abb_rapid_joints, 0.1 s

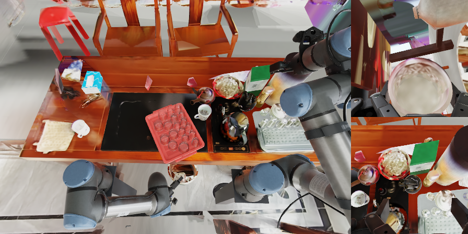R joints -71 -53 -113 -76 82 15, 374 -439 1175, 49 0 -87, 2 -100 0, 87. L joints -169 -227 -50 102 126 105, 110 -48 341, 73 -68 7, 20 12 -97, 78. Camera -148 -35 1745, 48 3 -88, 3 -100 -2
T_ROB_R: MoveAbsJ [-71.4,-53.3,-112.7,-76.0,81.7,14.7], vmax, fine, tool0;
T_ROB_R: g_MoveTo 87.0;
T_ROB_L: MoveAbsJ [-168.8,-227.2,-49.6,102.0,125.5,105.1], vmax, fine, tool0;
T_ROB_L: g_MoveTo 78.2;

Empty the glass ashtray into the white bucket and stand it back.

T_ROB_L: MoveAbsJ [-169.4,-225.4,-51.1,101.1,126.2,103.6], vmax, fine, tool0;
T_ROB_L: g_MoveTo 37.2;
